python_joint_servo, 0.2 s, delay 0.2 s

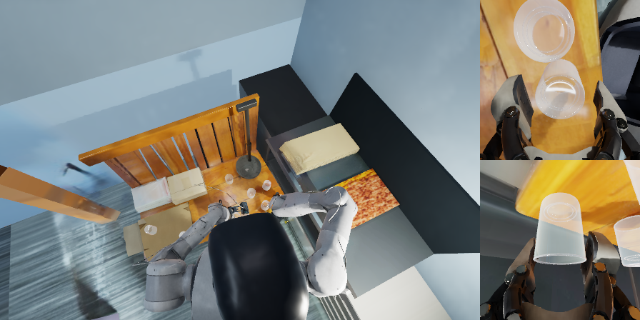R joints -11 -57 -51 -95 -88 -37 42, 387 -249 57, 37 -22 -90, 50 87 0, 53. L joints 83 -72 -42 -86 80 -35 -48, 291 34 47, 8 -41 -91, -98 -20 0, 75. Camera 57 11 1359, 42 -1 -91, -4 -100 -1
right.servo_j([-0.194, -0.991, -0.881, -1.662, -1.535, -0.650, 0.742])
right.gripper.move(0.053)
left.servo_j([1.449, -1.259, -0.726, -1.509, 1.399, -0.614, -0.844])
left.gripper.move(0.075)

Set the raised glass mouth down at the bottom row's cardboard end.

right.servo_j([0.006, -0.842, -0.846, -1.836, -1.493, -0.698, 0.567])
right.gripper.move(0.012)
left.servo_j([1.516, -1.125, -0.826, -1.679, 1.279, -0.673, -0.744])
left.gripper.move(0.076)
